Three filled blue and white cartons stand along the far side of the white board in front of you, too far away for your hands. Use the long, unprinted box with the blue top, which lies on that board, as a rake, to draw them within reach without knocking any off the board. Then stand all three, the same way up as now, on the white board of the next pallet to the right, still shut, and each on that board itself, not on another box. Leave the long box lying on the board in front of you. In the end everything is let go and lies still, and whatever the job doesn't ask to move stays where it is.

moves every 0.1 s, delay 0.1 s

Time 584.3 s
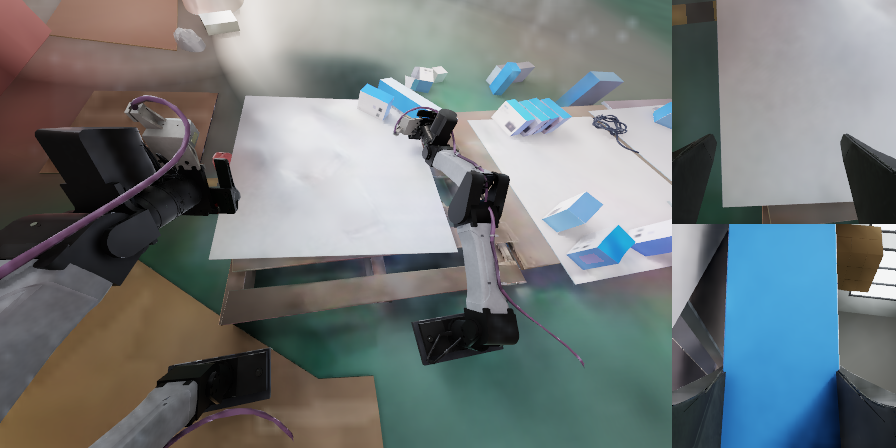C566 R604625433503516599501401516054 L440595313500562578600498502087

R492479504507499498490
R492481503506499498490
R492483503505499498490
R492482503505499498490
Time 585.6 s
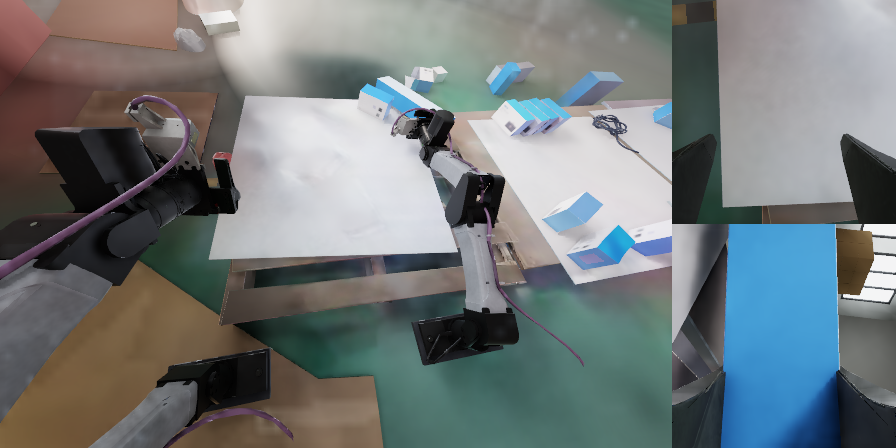C566 R601624434502514599499401514054 L440595313500562578600498502087

R504491500
R504493500
R504494500
R504494500
R504494500
R502494500
R501494500
R501494500
R501494500
R500494500
R500495500
R500495500
R500495500
R500495500
R500495500
R500495500
R500495500
R500495500
R500495500
R500496500
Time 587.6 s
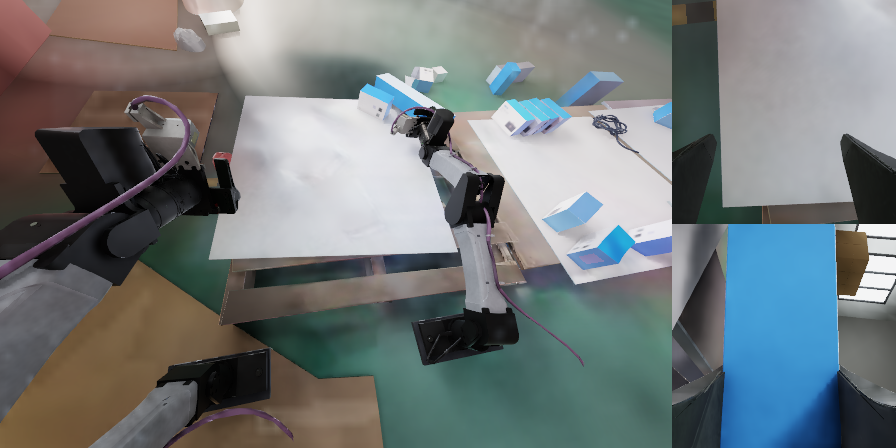C566 R600622434501512599499401512055 L440595313500562578600498502087

R500497500
hold
R500502500
R500503500
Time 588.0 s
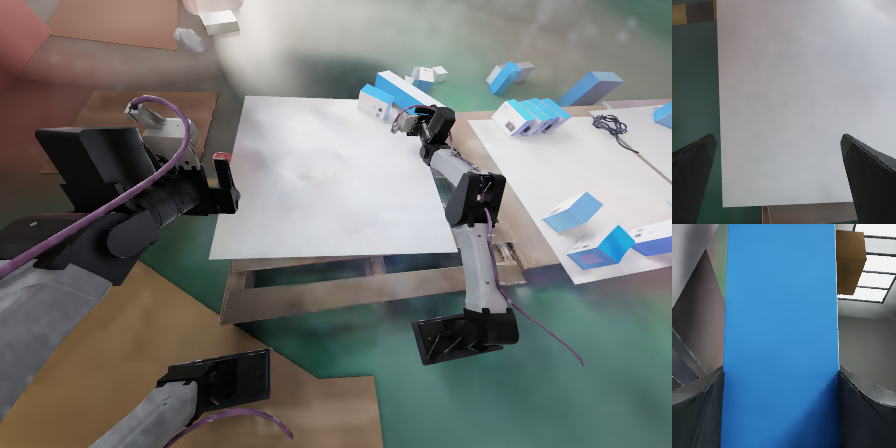C566 R600621434501511599499401511055 L440595313500562578600498502087

R500503500
R500503500
R500503500
R500503500
R500503500
R500503500
R498502501500492500490
R497501502500484500490
R495502502499477500490
R494504500499474499490
R489503497499472499490
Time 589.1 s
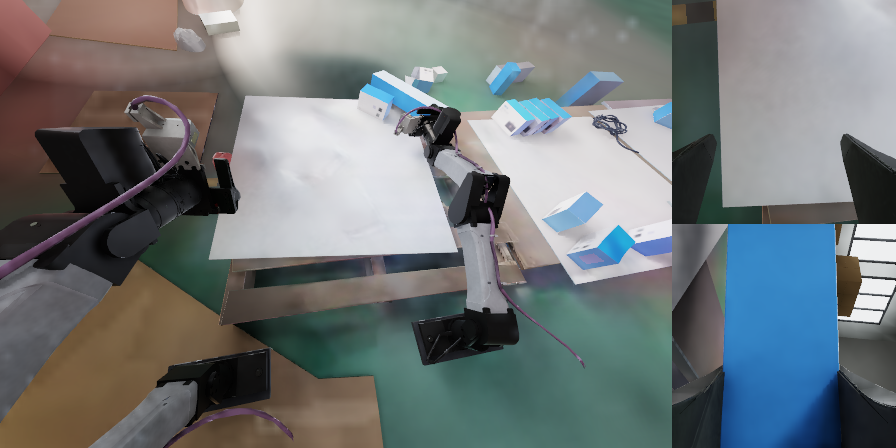C566 R601621435486510598498401510055 L440595313500562578600498502087

R483504495499470499490
R477505491499468499490
R474505487499467500490
R472504484499468500490
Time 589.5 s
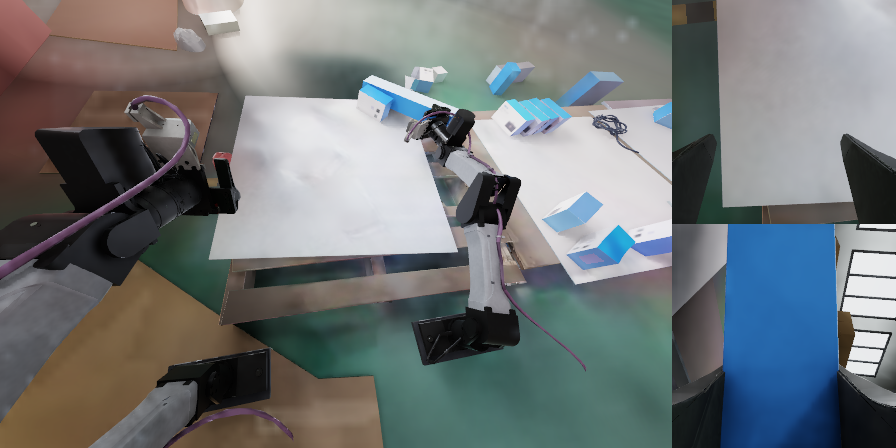C566 R600621434466510593496401509055 L440595313500562578600498502087

R469505481499468500490
R467505470499468500490
R467505459499468500490
R471505465499475500490
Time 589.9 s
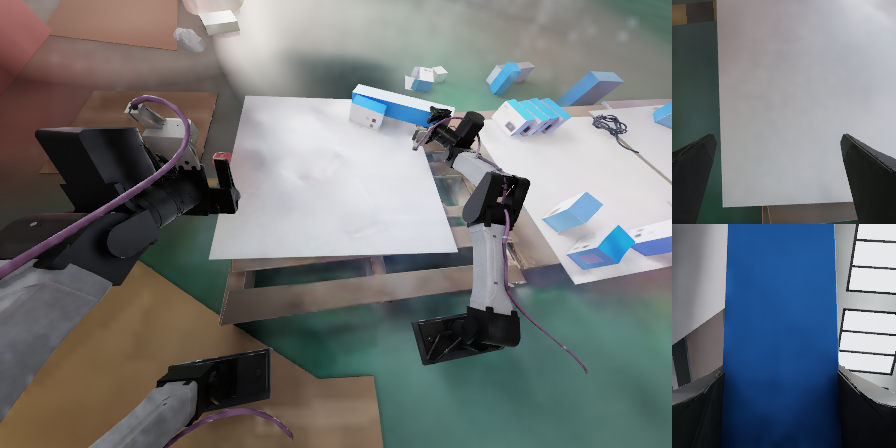C566 R596621428443510582495400508055 L440595313500562578600498501087

R476505462499478500490
R480509457499481500490
R482512452498482500490
R485513449497483501490
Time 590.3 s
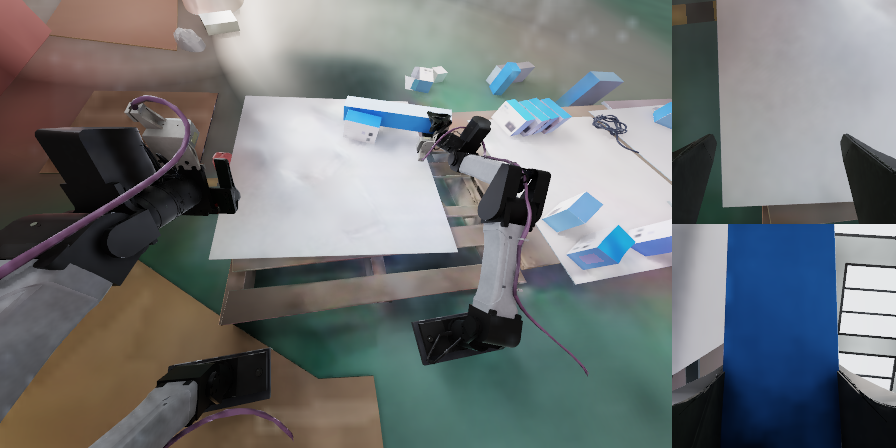C566 R590620416429509570493400505055 L440595313500562578600498501087

R487513447497483501490
R488514447497484501490
R489513446498485501490
R490514446498485501490
